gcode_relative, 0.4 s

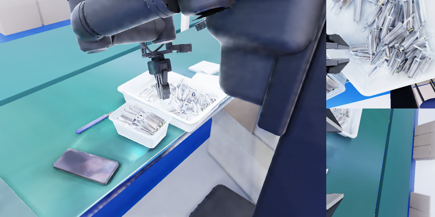R 360 -321 219, 79 23 -57, 28 -96 -1, 107. L 262 5 77, -38 19 -90, -83 35 42, 19. Camera -250 588 571, 54 -61 -58, -75 -66 0

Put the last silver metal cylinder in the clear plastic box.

T2 G91 G1 X-0.9 Y-2.8 Z-20.0 A-0.1 B0.8 C3.6 S18.1
